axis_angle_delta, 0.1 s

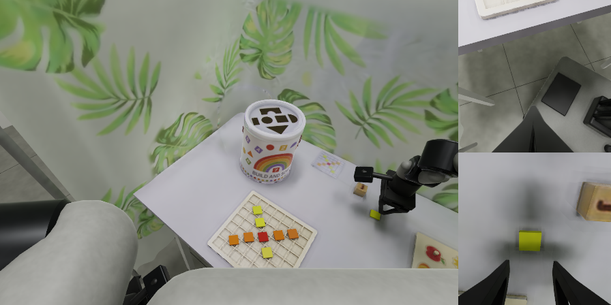R 405 -380 55, 1 -2 -100, 87 -49 2, 40. L 185 189 26, 38 -60 -71, -84 -54 0, 0. Base. Camera 66 58 619, 69 0 -72, 0 -100 0

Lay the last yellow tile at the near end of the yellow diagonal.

right position: 0.1 -0.2 -0.3; rotation: 0.23 0.35 -0.91 0.3; gripper: 4.1
left position: 0.0 0.0 0.0; rotation: -0.19 0.80 0.56 0.1
